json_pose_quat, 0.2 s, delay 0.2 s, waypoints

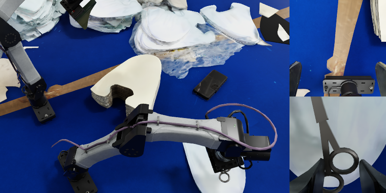R 412 -479 109, 32 23 -92, 90 -37 22, 39. L 276 234 310, 42 -1 -91, 0 -100 1, 86. Camera 2 -640 928, 34 52 -78, 83 -56 -1
{"right": {"position": [0.412, -0.479, 0.109], "rotation": [0.003, -0.804, -0.560, -0.199], "gripper": 0.039}, "left": {"position": [0.276, 0.234, 0.310], "rotation": [0.004, 0.976, 0.002, 0.216], "gripper": 0.086}}

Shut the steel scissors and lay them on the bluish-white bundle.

{"right": {"position": [0.408, -0.482, 0.099], "rotation": [0.026, -0.798, -0.564, -0.210], "gripper": 0.000}, "left": {"position": [0.277, 0.234, 0.310], "rotation": [0.001, 0.975, 0.003, 0.221], "gripper": 0.087}}
